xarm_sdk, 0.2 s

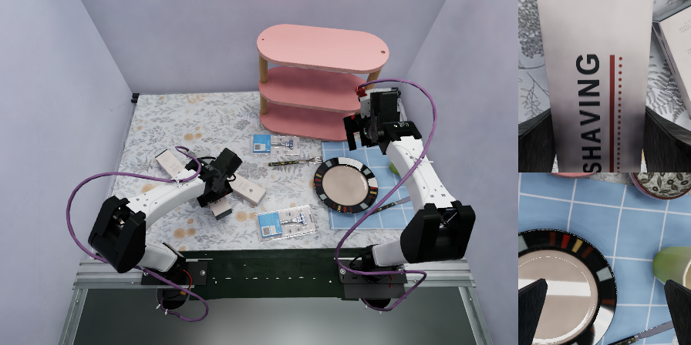R 369 -305 196, 68 -9 -72, 12 -96 24, 91. L 234 190 71, 42 26 -87, 50 -87 -2, 57. Camera -185 18 943, 50 2 -87, 0 -100 -2
right.set_servo_cartesian([368.7, -305.0, 196.2, 161.8, -40.3, 19.1])
right.set_gripper_position(847)
left.set_servo_cartesian([234.3, 190.1, 70.5, -178.9, -29.7, 29.5])
left.set_gripper_position(528)

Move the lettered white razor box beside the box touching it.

right.set_servo_cartesian([368.7, -305.0, 196.3, 161.7, -40.4, 19.1])
left.set_servo_cartesian([235.3, 189.9, 57.2, -179.0, -29.5, 29.6])
left.set_gripper_position(471)
